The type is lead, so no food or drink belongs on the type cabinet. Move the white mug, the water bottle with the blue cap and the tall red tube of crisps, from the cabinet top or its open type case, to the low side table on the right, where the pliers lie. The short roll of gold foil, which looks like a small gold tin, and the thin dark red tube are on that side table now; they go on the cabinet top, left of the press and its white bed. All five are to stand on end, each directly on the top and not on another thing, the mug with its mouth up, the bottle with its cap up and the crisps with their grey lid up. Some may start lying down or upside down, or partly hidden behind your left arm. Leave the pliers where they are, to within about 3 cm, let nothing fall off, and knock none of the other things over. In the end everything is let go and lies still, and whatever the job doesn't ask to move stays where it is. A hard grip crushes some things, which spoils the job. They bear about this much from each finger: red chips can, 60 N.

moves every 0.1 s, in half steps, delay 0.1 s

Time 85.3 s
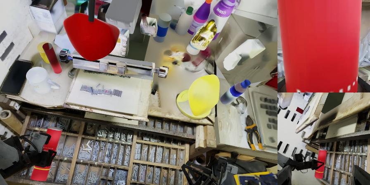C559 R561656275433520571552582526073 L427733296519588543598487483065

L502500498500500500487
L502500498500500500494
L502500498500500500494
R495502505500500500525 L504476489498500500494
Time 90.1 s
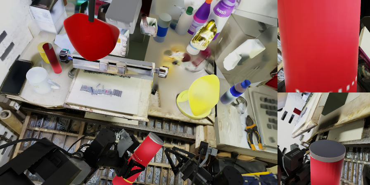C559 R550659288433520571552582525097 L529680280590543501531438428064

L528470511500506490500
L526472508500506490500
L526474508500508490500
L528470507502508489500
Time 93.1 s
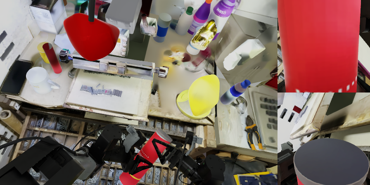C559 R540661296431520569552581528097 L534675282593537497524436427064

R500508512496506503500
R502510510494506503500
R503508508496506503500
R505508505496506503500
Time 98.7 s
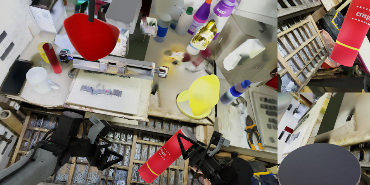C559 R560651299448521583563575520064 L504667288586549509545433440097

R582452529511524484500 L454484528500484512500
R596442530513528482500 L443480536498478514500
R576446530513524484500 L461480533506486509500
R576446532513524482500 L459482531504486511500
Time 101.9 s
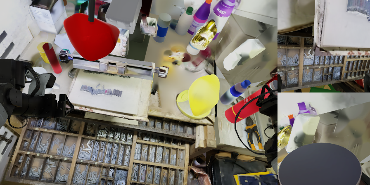C559 R637625336520511597596519478064 L454650316533588534594465497097

R592522537503522481500 L441496545488478514500
R603526545505524479500 L427492559489474518500
R584528530502522486500 L444500542490478512500
R582534529502522486500 L442502542488478514500
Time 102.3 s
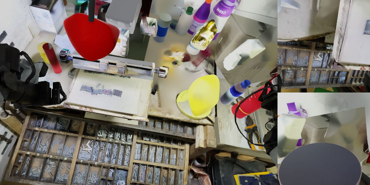C559 R646629343526508596596511473064 L446647323523591534596473507097

R583532537503522483500 L437500547486476515500
R593538543505524481500 L425498561489472518500
R576540528502522488500 L442506542490478514500
R567552527503520491500 L445510544491478516500
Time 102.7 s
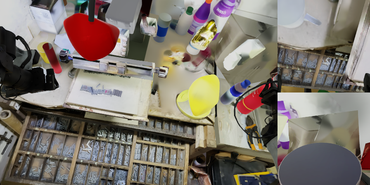C559 R654633350531505595595504469064 L438644331512594532597481518097

R567550533507520491500 L440508551489474518500
R568556539507520491500 L433510562489472520500
R557574535503520495500 L442528567489472520500
R547576526502518500500 L454540565491474520500
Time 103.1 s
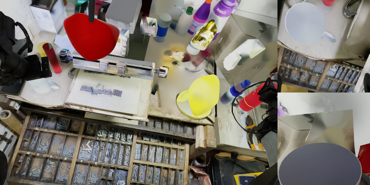C559 R661640356535501594594500465064 L430642340501595530596491528097

R538566520502516502500 L465546557491476518500
R529540513502512502500 L479538534490484512500
R524532512504510501500 L487540520493490507500
R526528512504510499500 L490544514494494503500
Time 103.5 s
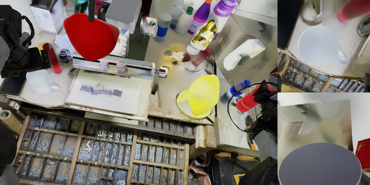C559 R664649359538501592592500462064 L425646348490596527593499537097

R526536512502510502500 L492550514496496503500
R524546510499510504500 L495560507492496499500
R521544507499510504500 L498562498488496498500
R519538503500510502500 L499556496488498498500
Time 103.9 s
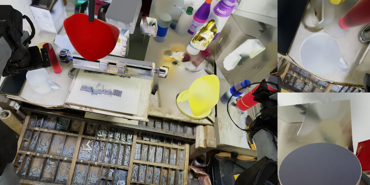C559 R666651361538500592592500462064 L424647350488595530592500539097

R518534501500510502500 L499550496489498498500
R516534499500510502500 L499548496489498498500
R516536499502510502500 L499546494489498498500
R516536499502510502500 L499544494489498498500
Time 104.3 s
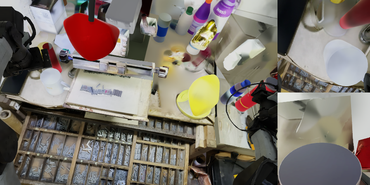C559 R666654361538500592592500462064 L424648350488595529592500539097

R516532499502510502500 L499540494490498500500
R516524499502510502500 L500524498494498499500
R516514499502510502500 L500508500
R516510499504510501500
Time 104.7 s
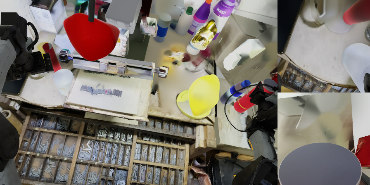C559 R666657362539501592592500461064 L424654350488596524592501540097

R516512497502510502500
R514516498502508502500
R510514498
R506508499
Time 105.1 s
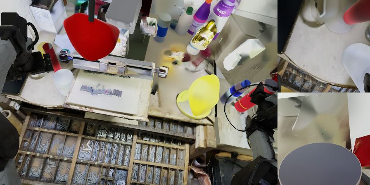C559 R668657361542500591591500458064 L424654350488596524592501540097

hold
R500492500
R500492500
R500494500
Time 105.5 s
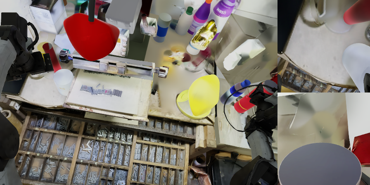C559 R668659361543500590590501457064 L424654350488596524592501540097

R498494500
R500496500
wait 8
R498504498
R497512496
R497520494498498500500
R497532492
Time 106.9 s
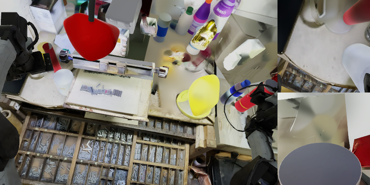C559 R668657361543498590590501457064 L424654350488596525592501540097

R497540492494498503500
R497544492492498503500
R497544492492498503500
R497544492492498503500
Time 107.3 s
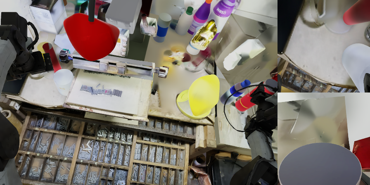C559 R668656361542496590591500457064 L424654350488596525592501540097

R497544492491500506500
R497544494491500506500
R499540494492500503525
R501524494494500503525
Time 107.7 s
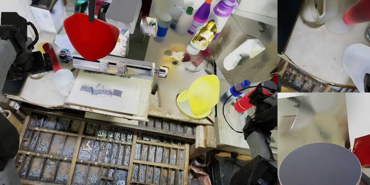C559 R668659361542498591591501458069 L424654350488596525592501540097

R499518496496500503514
R498514498
hold
hold
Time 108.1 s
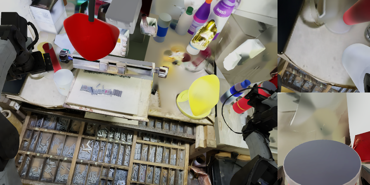C559 R667662360542500591591501458088 L424654350488596525592501540097

R496502490 L500496498502508500500
R495502483 L501492496504514497500
R489492469 L505484493505524495500
R484456464505500495500 L507476493509532490500
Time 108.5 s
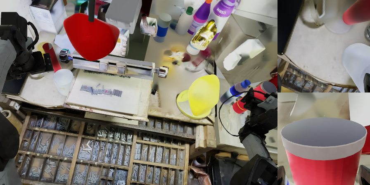C559 R666670358542504591591502458088 L424654350489596525593501537097

R482426454509500492500 L509472490510538490500
R483418446511500492500 L506468489512540488500
R477426437508500497500 L506468489512538490500
R472440432504500501500 L509470490512538490500
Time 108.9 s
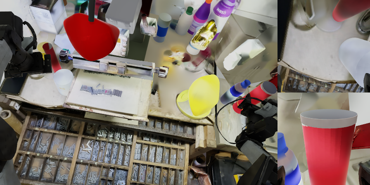C559 R660669350542503591591502458088 L425652350497596528598497522097

R472448440503498504500 L509476490512532490500
R463440448502496512500 L507478491513530492500
R457432449501496518500 L507478491511530492500
R451424448502494522500 L507476491511530492500
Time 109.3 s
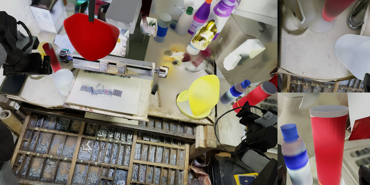C559 R654668339540509591591505459088 L426652350505595531600493507097

R445420452501494528500 L509476490513532492500
R441428453499492533500 L509476490512532490500
R447436460499492531500 L509478490511530492500
R443438463499492531500 L509480490511530492500
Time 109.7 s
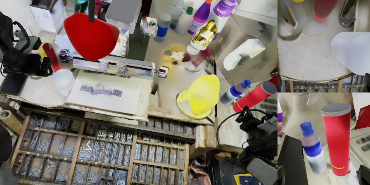C559 R644661330535520591590518461088 L427651351512594533599490492097

R437440462499492533500 L509480490513532492500
R444442467501494530500 L507482491512530490500
R442438467501494530500 L507484491512530490500
R435444464499492533500 L509486490512530490500
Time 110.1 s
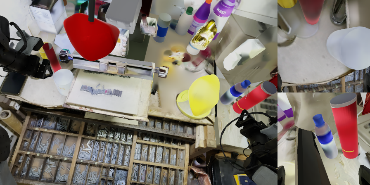C559 R635656322528530591587532462088 L428650350519592534597488479097

R437448466499492531500 L511486492510528490500
R434444469501492530500 L511490492510530490500
R427446466500490535500 L509492494512532490500
R428450468499490533500 L506492497513528492500
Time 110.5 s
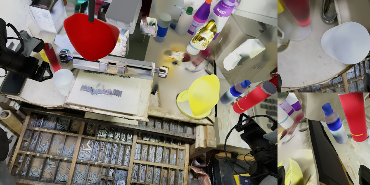C559 R626652315520539590581545462088 L430650349526591534593486466097

R428446468501492532500 L506494499512528490500
R423450466499492533500 L508498499512530490500
R427454466499492533500 L508500499512530490500
R427452466499492533500 L508504499512530490500
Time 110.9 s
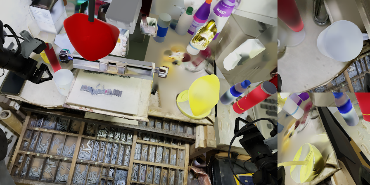C559 R615646308509546588573557463088 L431649349532588534587486453097

R425454462500492535500 L508504499512530490500
R425456464499492533500 L508502499512528488500
R423456464500492535500 L506502499514528487500
R420458461498492535500 L508502501514528487500
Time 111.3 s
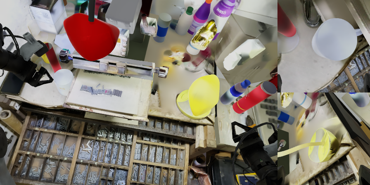C559 R604641301498550587563568462088 L432650349539586532580486441097

R422460460498492535500 L508502499514528487500
R422458460500492535500 L508504499516528487500
R420460461498490535500 L508504499516528487500
R418464461496490535500 L508504499516526487500
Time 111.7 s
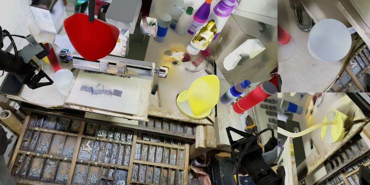C559 R593636293487551585550577461088 L434651348545584531571487431097

R419462463498492535500 L508506499516526487500
R416462461498492535500 L508506499516526487500
R416464459496492537500 L506506499516526487500
R414464460494492537500 L506508501518526485500
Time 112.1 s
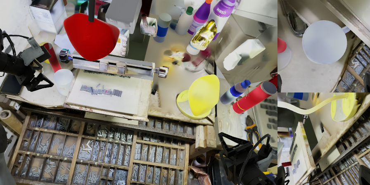C559 R580631287475551582538584460088 L435653348551581529561489422097

R414466462492492538500 L505508503520524484500
R414466462492492538500 L505508503520524484500
R439474474494496527500 L505502503516518485500
R438476472495496529500 L503504506516518485500
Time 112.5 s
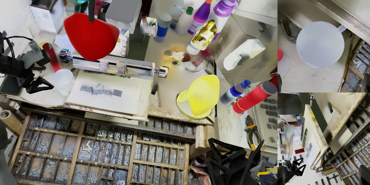C559 R567626281463548579525588459088 L436655348557577527551492414097

R433478465491494532500 L503506506517518483500
R422474456488492537500 L501510508519520483500
R442476469492494526500 L501506504516514485500
R447478473492496526500 L503506508516514485500
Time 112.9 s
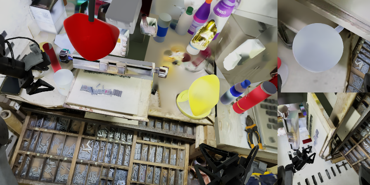C559 R557622275454545577514589456088 L437657349563573525543494410097

R449482472490496526500 L503504508515512483500
R448482470490496526500 L503508508515512483500
R455484473492496522500 L503510506513510484500
R466490479491496518500 L501502504512508486500
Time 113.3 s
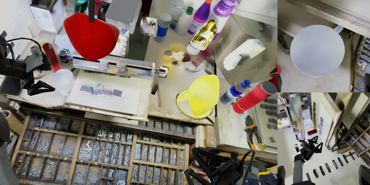C559 R550619272447541574505589455088 L438659350567570524536497407097

R473492482492496515500 L499498506510506486500
R475492484492496514500 L499498506510504486500
R477492484494496511500 L497500505510502486500
R477492486496496511500 L496502503508502486500
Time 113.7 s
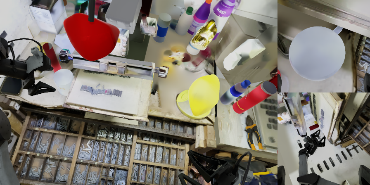C559 R546618269444540572500588452088 L439660350570568523533499406097

R479492485496498511500 L496502503508502488500
R479492485496496511500 L497504505508502488500
R482492487497496509500 L499502504508502488500
R486494490497498507500 L496500503506500489500
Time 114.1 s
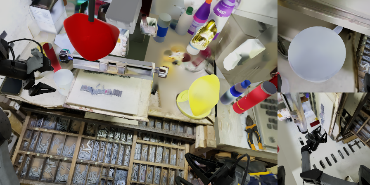C559 R544617268441539571497587450088 L439661351571566523531500405097

R489496494 L496498503506500489500
R493498495 L496496503506498489500
R495500497 L496496503504498489500
R495500497 L496496503504498489500
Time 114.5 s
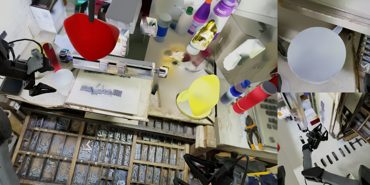C559 R543616267440538571495586449088 L439661351572565524530501405097

R495500497 L496500501503498491500
R495498497 L498500500503500493500
hold
hold
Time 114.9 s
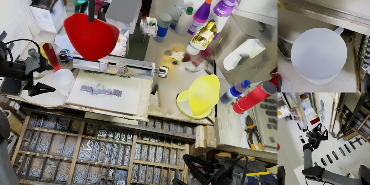C559 R542616267440538570495586449088 L439661351574562525531502405097

hold
hold
hold
L507512503498498500500
L515520508498496500500
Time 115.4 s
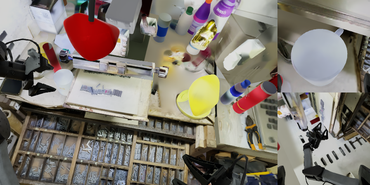C559 R542616267440538570495586449088 L439661351575561526531503405097

L524528508496494501500
L531526505491492497500
L539518505491494497500
L544510507494494499500
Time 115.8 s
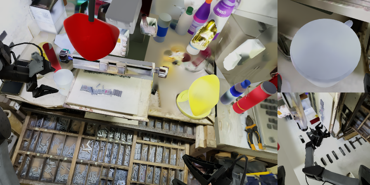C559 R542616267440538570495586449088 L440667353574562528534503406097

L544506507
L543500505
L535488504
L527482502
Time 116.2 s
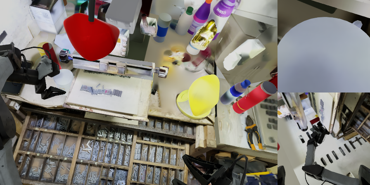C559 R542616267440538570495586449088 L445673355574562528535501406097

L520478501
L516476499
L516476499
L514474500
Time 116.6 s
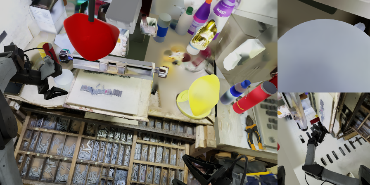C559 R542616267440538570495586449088 L446674355574562528536499407097

L514472500504500501492
L514472500504502501492
L514472500502502502484
L510470500505502503484
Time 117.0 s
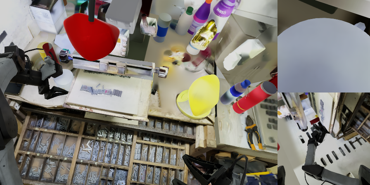C559 R542616267440538570495586449088 L447674355574562528536499407087

L506474501505500503484
L502480502504500499484
L501480504504500499492
L503480506504500497492
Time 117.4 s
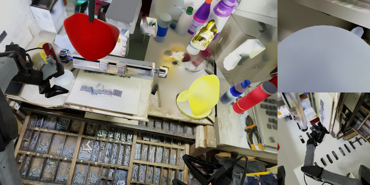C559 R542616267440538570495586449088 L448673355573563527535499406079

R492504512500500500510 L493478505506498497492
R485510521500500500510 L484474503508496497490
R476520537500500500505 L473476498506490497490
R471536545494502501500 L464480492503484495490
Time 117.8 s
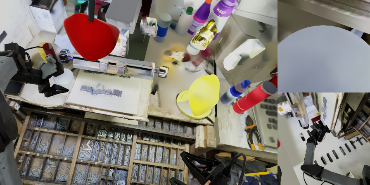C559 R539614268438535570497588453097 L447671355572563528536501407079

R470552550488506502500 L452488490501476496490
R474556549486508502500 L447492489499472494490
R480550540488510502500 L453494488497472494490
R485542533490510502500 L459496487497474492490
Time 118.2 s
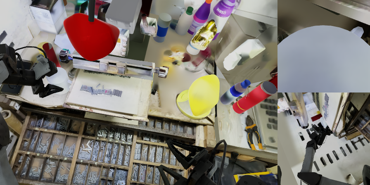C559 R533618275437535569498588453097 L441669354568562538545504411079

R495536521490508502500 L463488488495474495490
R502532514490506502500 L466482490495474495490
R505526507492504501500 L470468493497474496490
R503522504494504501500 L473458494497476496490
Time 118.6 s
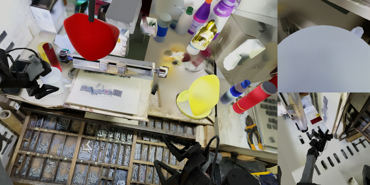C559 R531620278438536570496587451097 L437666352564562546556503417079

R503522504 L474454492495476497490
R503522504 L472454491497476496490
R502518502 L466448479495472497490
R500512502 L460442470493470497490
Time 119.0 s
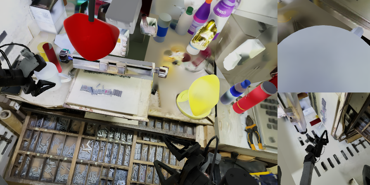C559 R531622279439537570495586450097 L435657351560561552564503423079

R500504500 L458444469493470497490
L467444461493470493490
L477450451490470490490
L484452444489470486490
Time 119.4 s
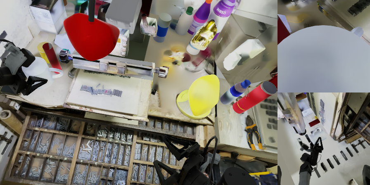C559 R532622279439538570495586449097 L432645345553561559574501433079

L485468462492478487490
L498472462491480483490
L513476455488480478490
L525470445485478474490
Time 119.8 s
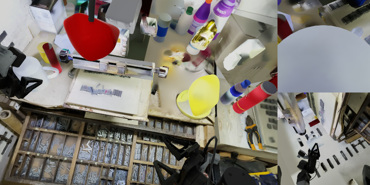C559 R532623279439538570495586449097 L432636337550560563581495441079

L518470462490484477490
L529474467490486475490
L543484466487486472490
L556486460482484467490
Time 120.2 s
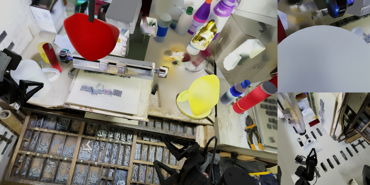C559 R531623279439538570495586449097 L437630329550557565585484449079

L544486474487488474490
L549486479487488472490
L556494480485488470490
L569496474482488465490
